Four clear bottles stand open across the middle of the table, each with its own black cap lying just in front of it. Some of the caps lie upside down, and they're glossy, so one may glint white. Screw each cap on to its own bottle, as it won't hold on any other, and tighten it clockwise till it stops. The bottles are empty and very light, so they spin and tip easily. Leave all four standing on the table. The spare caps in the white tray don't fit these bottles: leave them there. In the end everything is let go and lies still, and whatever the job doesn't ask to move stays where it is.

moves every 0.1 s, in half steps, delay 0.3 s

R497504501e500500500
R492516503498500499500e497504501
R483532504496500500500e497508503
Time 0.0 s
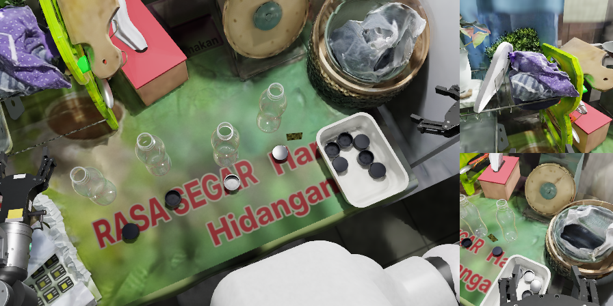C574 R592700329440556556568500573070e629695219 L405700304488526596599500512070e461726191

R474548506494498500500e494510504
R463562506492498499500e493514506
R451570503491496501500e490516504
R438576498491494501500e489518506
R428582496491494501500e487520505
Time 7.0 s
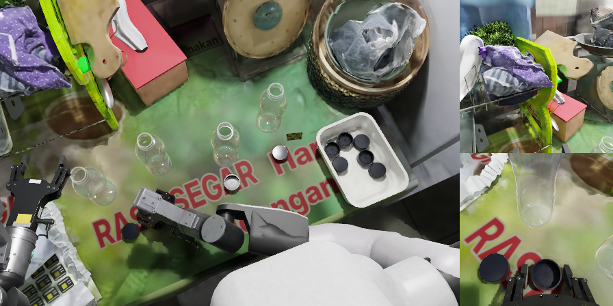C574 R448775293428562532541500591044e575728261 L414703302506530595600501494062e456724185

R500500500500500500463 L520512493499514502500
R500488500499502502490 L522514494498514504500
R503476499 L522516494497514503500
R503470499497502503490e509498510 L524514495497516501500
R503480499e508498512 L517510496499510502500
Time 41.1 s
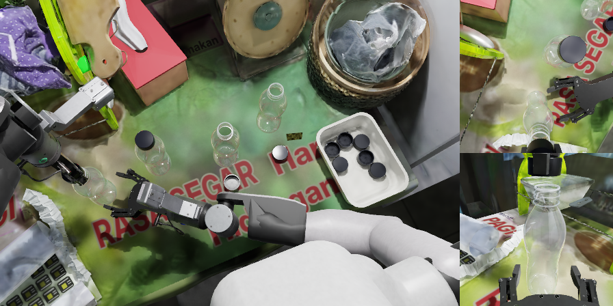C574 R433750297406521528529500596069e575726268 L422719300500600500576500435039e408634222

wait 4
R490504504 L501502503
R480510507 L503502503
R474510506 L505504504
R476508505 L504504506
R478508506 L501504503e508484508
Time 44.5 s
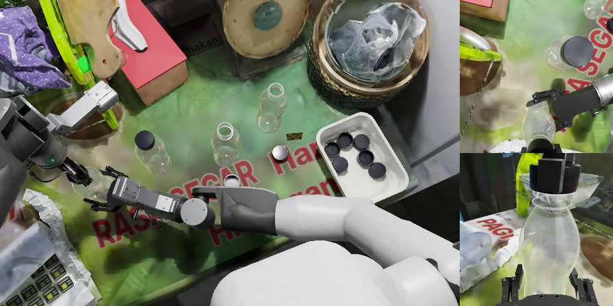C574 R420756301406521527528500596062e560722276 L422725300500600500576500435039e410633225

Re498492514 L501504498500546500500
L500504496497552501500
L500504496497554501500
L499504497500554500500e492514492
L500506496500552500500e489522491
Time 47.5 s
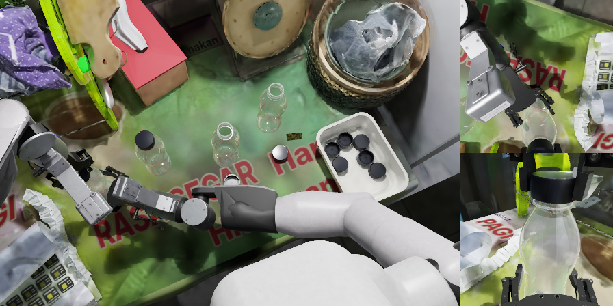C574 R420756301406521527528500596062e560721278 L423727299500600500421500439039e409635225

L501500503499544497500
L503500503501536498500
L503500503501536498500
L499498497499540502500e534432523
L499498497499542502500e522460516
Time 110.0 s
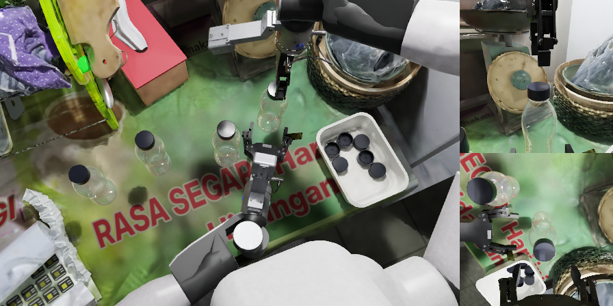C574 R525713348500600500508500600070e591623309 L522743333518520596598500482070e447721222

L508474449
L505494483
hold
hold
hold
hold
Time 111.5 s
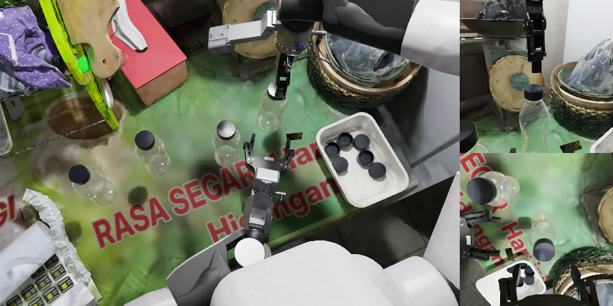C574 R525713348500600500508500600070e591623309 L522738324518520596598500482070e444720218

done
